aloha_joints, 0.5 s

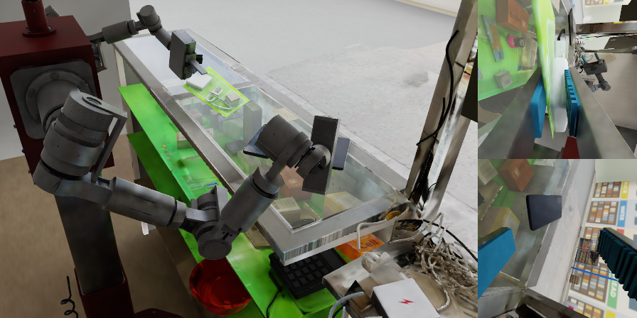R joints 147 -78 106 91 51 -104 59, 511 -364 354, 64 64 -43, 31 29 90, 73. L joints -119 -44 113 -96 -114 64 -27, 457 244 328, 21 -93 -30, 7 -30 95, 14. Camera -28 -1008 841, 38 76 -53, 90 -44 0
[-2.073, -0.768, 1.973, -1.676, -1.994, 1.124, -0.475, 0.19, 2.569, -1.358, 1.847, 1.596, 0.894, -1.814, 1.036, 0.99]

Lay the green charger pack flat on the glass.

[-2.108, -0.837, 2.002, -1.571, -1.953, 1.139, -0.419, 0.00, 2.570, -1.355, 1.848, 1.596, 0.891, -1.814, 1.037, 0.99]
